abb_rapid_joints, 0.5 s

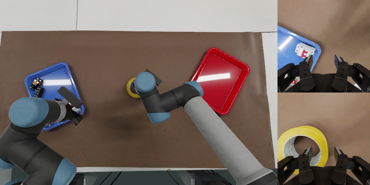R joints -156 -56 90 -124 -90 64, 553 -22 54, 0 0 -100, -65 -76 0, 48. L joints -213 -92 114 -111 -90 8, 448 282 206, 0 0 -100, -65 -76 0, 48. Camera 445 -2 876, 13 0 -99, -1 -100 0
T_ROB_R: MoveAbsJ [-156.3,-55.6,90.0,-124.4,-90.0,64.5], vmax, fine, tool0;
T_ROB_R: g_MoveTo 48.1;
T_ROB_L: MoveAbsJ [-213.1,-92.4,113.8,-111.3,-89.8,7.6], vmax, fine, tool0;
T_ROB_L: g_MoveTo 47.9;

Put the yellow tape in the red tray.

T_ROB_R: MoveAbsJ [-156.3,-53.3,91.4,-128.1,-90.1,64.5], vmax, fine, tool0;
T_ROB_R: g_MoveTo 48.0;
T_ROB_L: g_MoveTo 48.1;
